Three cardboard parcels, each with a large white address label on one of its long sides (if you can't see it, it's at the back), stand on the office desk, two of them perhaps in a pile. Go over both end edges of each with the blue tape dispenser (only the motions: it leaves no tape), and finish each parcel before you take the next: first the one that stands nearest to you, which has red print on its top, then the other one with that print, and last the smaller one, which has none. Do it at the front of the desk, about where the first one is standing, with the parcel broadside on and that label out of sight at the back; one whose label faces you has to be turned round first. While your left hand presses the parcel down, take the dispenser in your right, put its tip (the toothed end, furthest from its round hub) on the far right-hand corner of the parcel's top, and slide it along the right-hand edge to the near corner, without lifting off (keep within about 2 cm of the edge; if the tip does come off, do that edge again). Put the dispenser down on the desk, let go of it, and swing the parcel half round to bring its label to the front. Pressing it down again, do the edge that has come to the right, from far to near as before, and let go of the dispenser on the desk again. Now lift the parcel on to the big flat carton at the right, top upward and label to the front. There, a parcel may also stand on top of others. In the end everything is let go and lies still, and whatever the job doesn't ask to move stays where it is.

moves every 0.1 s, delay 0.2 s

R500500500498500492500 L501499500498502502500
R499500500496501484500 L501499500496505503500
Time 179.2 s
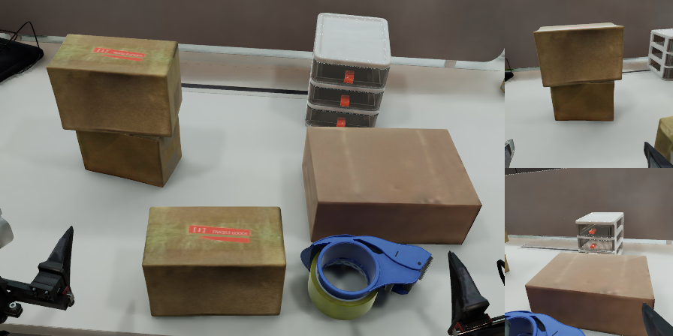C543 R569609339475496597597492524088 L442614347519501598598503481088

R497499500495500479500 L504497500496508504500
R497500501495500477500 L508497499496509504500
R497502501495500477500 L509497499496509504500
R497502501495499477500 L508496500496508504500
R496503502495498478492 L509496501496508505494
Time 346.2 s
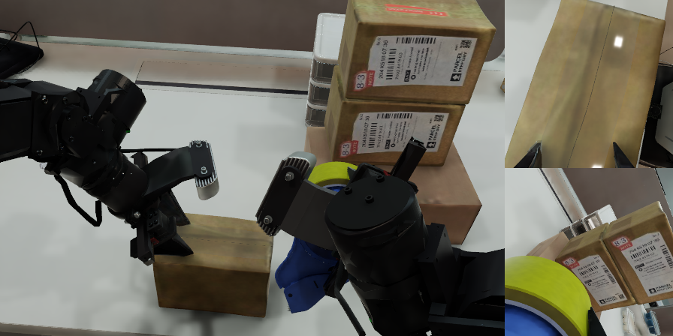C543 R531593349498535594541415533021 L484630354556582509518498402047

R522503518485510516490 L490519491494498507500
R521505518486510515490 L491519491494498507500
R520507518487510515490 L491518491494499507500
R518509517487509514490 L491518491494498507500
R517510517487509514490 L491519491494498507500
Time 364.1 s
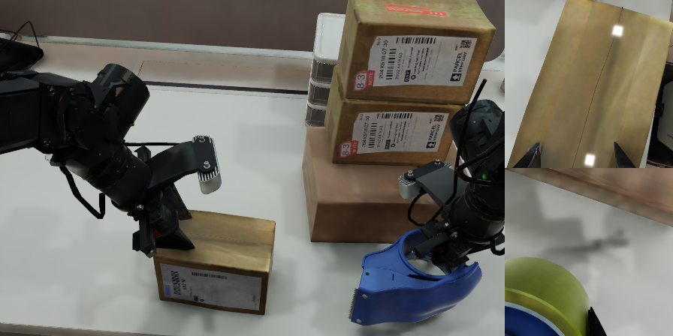C543 R568636357497598520589494546021 L484630356555583508517498401048

R489468514515494495490 L491518488493499507500
R489471514513495496490 L491518488493499507500
R488470515515495496490 L491518488493499507500
R486468515516494495490 L491518488493499507500
R488471514514495496490 L491519488493499507500
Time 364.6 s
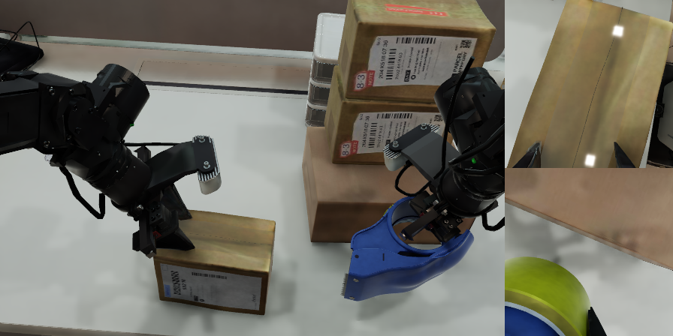C543 R563626362502593537583479551021 L484630356555583508517499401048

R486470515515496496490 L491518488493499507500
R483467516517495495490 L491518488493499507500
R486470514515495497490 L491518488493499507500
R485469515517496496490 L491518489493499507500
R481467515519495494490 L491518489493499507500
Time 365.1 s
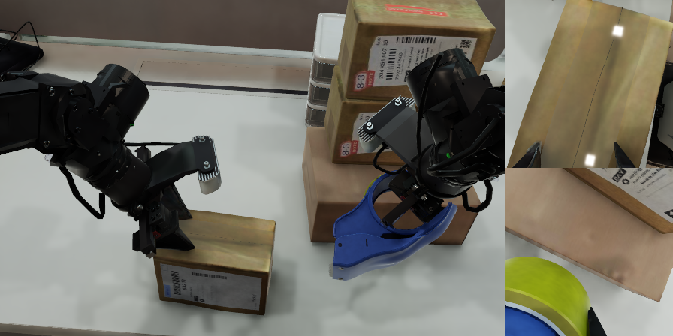C543 R555615367503584555576462553021 L484630356555583508517499401048

R485472512515496497490 L491518488494499507500
R485471513516496497490 L491518488494499507500
R481467514519495495490 L491518488493499507500
R474463514523493495490 L491519488493499507500
R475464512523494495490 L491518488493499507500
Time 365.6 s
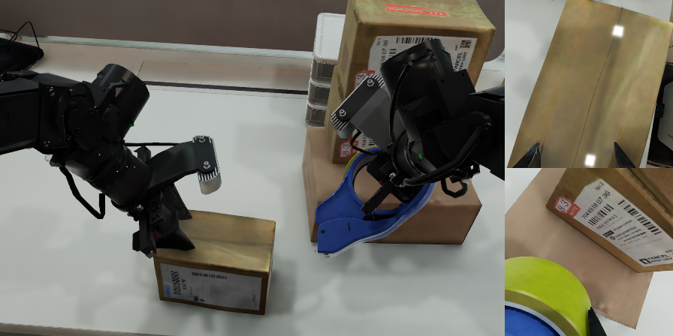C543 R546605372504568573565442550021 L484630356555583508517499401048

R477466510523494494490 L491518488493499507500
R477467509523494494490 L491518488493499507500
R478468506523494495490 L491518488493499507500
R479469504524494496490 L491518489493499507500
R480470501524494496490 L491518489493499507500
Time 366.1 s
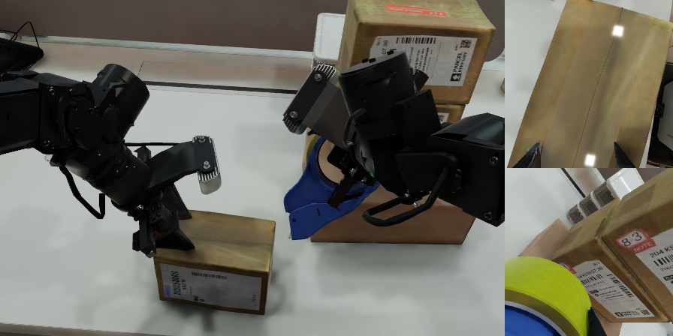C543 R533597375499544590550422539021 L484630356555583508517498401048

R482471499523495496490 L491518488494499507500
R490474500517498499490 L491518488494499507500
R493476498516498500490 L491519488493499507500
R493479495516498500490 L491518488493499507500
R491480494516497499490 L491518488493499507500
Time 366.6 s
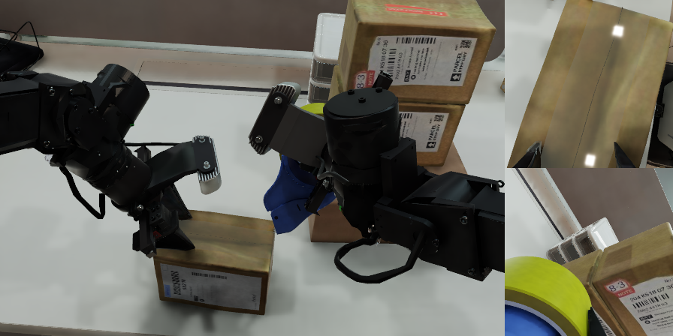C543 R525593374493522597538411523021 L484630356555583508517499401048

R496479497512499501490 L490518488493499507500
R498481498510499502490 L491518488493499507500
R498486496510499501490 L491518489493499507500
R497486494511498501490 L491518489493499507500
R496485494511498501490 L491518488494499507500
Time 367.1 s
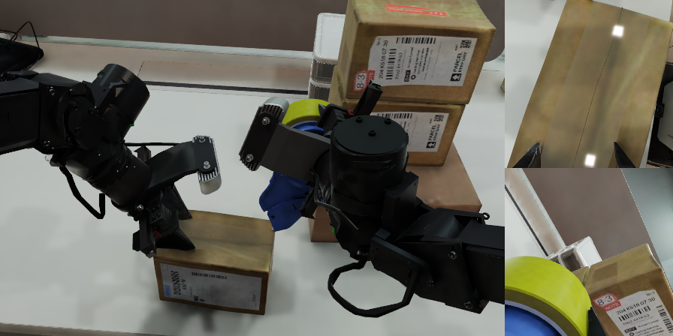C543 R523592371489510599533406513021 L484630356555583508517498401048

R496485494511498502490 L491518488494499506500
R497486496509498502490 L490518488493499507500
R499485498506499503490 L491518488493499507500
R500486499504500503490 L491518488493499507500
R500487500503500503490 L491518489493499507500
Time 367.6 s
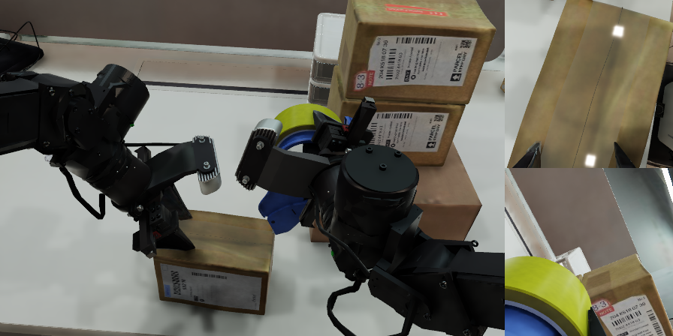C543 R521591370486502599530405506021 L484630356555583508517499401048

R500487500503501504490 L491518488493499507500
R501487500503501504490 L491518488493499507500
R501489500503500503490 L490518488493499507500
R501492500502500502490 L490518488493499507500
R501495500 L491518489494499507500
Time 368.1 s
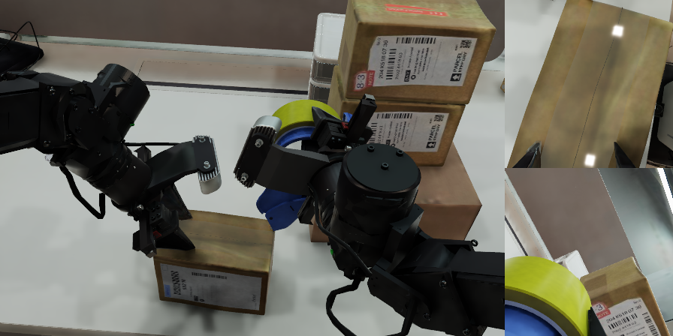C543 R521589369486500599531405505021 L484630356555583508517498401048

R501497500 L491518489494499507500
L490519488493499507500
L490518488493499507500
L491518488493499507500
L491519488493499507500
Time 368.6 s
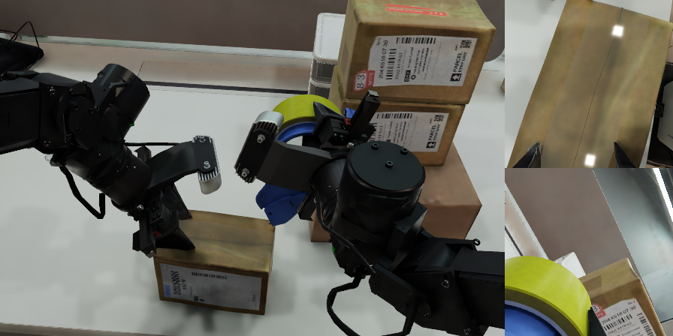C543 R521588369486499599532405504021 L484630356555583508517498401048

R500505501 L491518489494499507500
R500511502 L491518488493499507500
R500519502 L491518488493499507500
R500525501 L490518488493499507500
R499516500 L491518488493499507500
R499507499 L491518489494499507500
R499507495 L491518489494499507500
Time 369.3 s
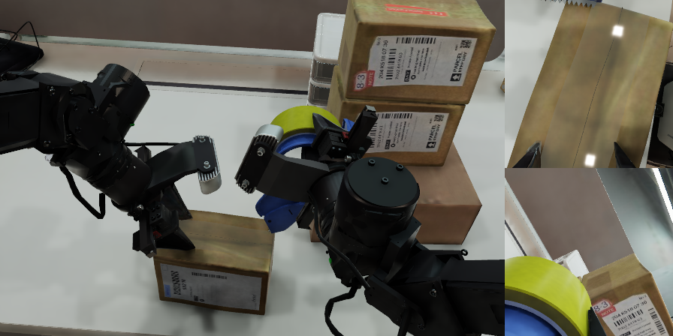C543 R521592370486498599534406502021 L484630356555583508517499401048

R499507491 L490519488493499507500
R497507482 L490519488493499507500
R496508476 L491518488493499507500
R496508470 L491518488493499507500
R496509466 L490519488493499507500
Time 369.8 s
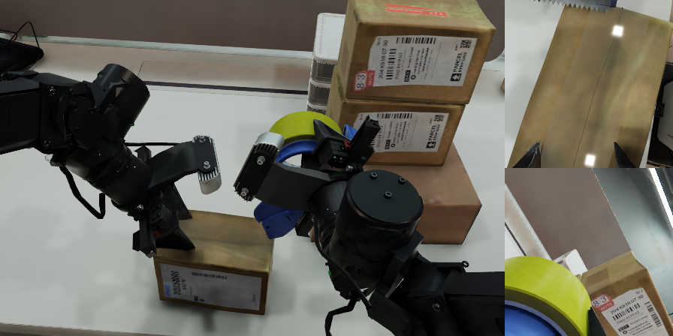C543 R521592363487497599535406502021 L484630356555583508517499401048

R496509467498500497490 L491518488493499507500
R497509471498500497490 L491518488493499507500
R498509477499500497490 L490519488493499507500
R498509482499500497490 L491518489494499507500
R498509485499500497490 L491518488493499507500
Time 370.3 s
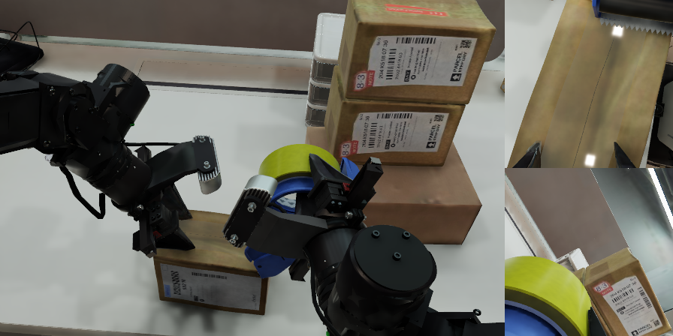C543 R518592349486496599536407502021 L484630356555583508517499401048

R498509487498500496490 L490519488493499507500
R499508490498500496490 L490518488493499507500
R499509491499500496490 L491518488493499507500
R499509494499500496490 L491518488493499507500
R498508494499499496490 L491518489494499507500
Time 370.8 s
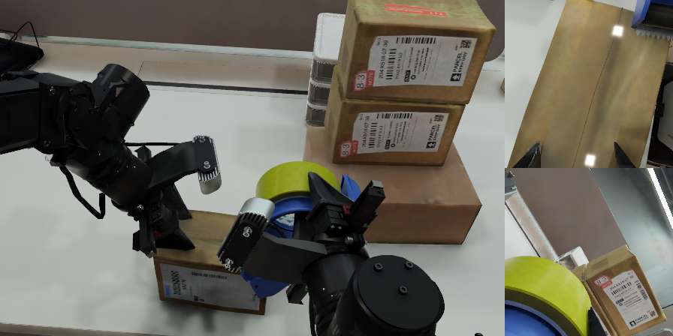C543 R518592344487496599536407501021 L484630356555583508517499401048

R498508493499499496490 L491518489494499507500
R498508492499499496490 L490519488493499507500
R498508494499500496490 L490518488493499507500
R498508497499500496490 L490518488493499507500
R499508499499499496490 L490518488493499507500
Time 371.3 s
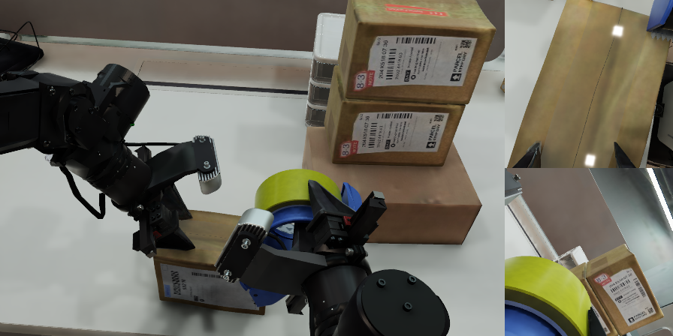C543 R518592341487496599536407501021 L484630356555583508517499401048

R499508499499499497490 L491518489493499507500
R498508499499499497490 L491518489494499507500
R498508499499499497490 L491518489494499507500
R499507499499499497490 L490518488493499507500
R498507499499499497490 L490519488493499507500
R498506499499499497490 L491518488493499507500
R498505500499499497490 L491518488493499507500
R498505500499499497490 L490518488493499507500
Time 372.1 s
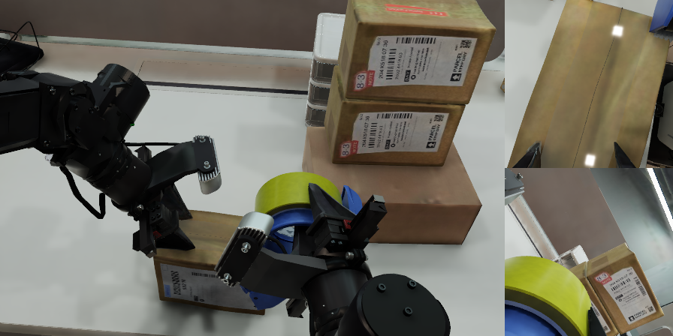C543 R518593341487497599536407502021 L484630356555583508517499401048

R498505499499499497490 L491518489494499507500
R498504499499499497490 L491518489494499507500
R503493502494502499490 L490519488493499507500
R506482504490504501490 L490519488493499507500
R517486511485507505490 L490518488493499507500
R527490517483510510490 L490518488493499507500
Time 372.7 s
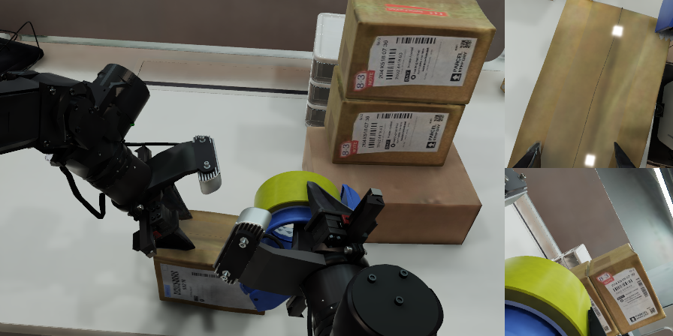C543 R517591342487504599532406509021 L484630357555583508517499401048

R532495520482511512490 L490518488493499507500
R531498519483511513490 L491518489494499507500
R530500518484511514490 L491518489494499507500
R529500518484511514490 L490518488493499507500
R528503518485511513490 L490518488493499507500
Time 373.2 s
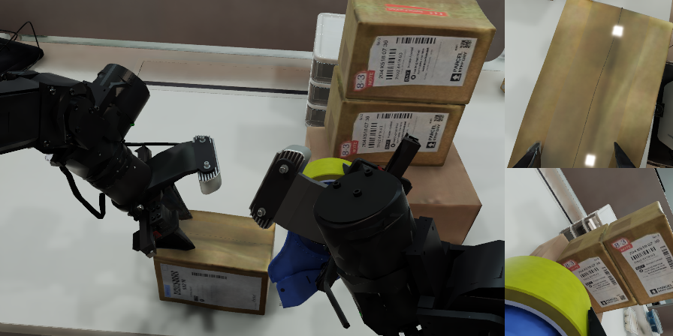C543 R532594350500538593545418534021 L484630357555583508517499401048

R527505518485511513490 L490518488493499507500
R526508517485511512490 L491518489493499507500
R525508517486510512490 L491518489494499507500
R525511516486510512490 L491518489494499506500
R524513515487510511490 L490519488493499507500
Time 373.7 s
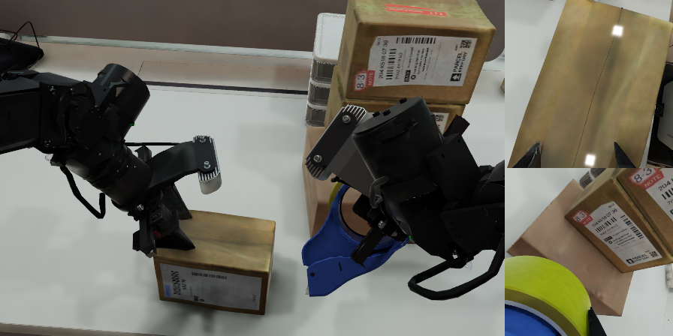C543 R546603356506566575562439549021 L484630357555583508517499401048

R521515514487510511490 L490518488493499507500
R520517514487510510490 L490518488493499507500
R519518513488510510490 L491518489493499507500
R519520513488510510490 L491518489493499507500
R510508511494506507490 L491518489494499507500
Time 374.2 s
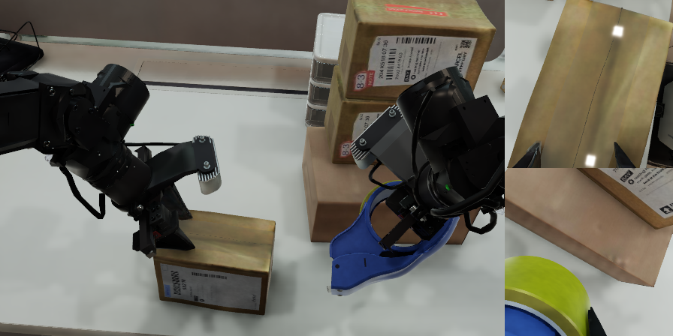C543 R556616359506584553576461552021 L484630357555583508516499401048

R509509510494506507490 L490518488493499507500
R511515510492507508490 L490519488493498507500
R510511509495506506490 L490518488493499507500
R509513507494506505490 L490518488493499507500
R509520507491507507490 L490518488493499507500
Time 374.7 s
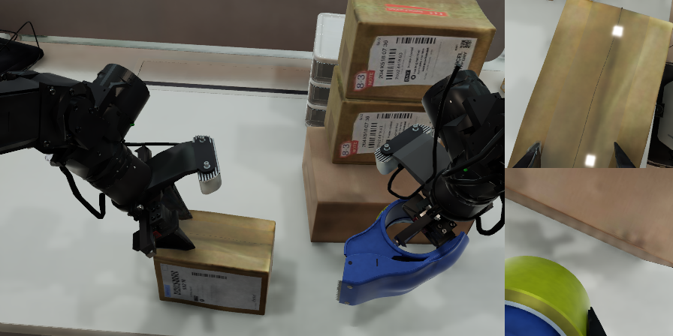C543 R564627359503594534584479550021 L484630357555583508516499401048

R508515506493506505490 L491518489494499507500
R507515505494506505490 L491518489494499507500
R505518505493507507490 L490518488493499507500
R506516505494506506490 L490519488493498507500
R504513504495505505490 L490518488493498507500
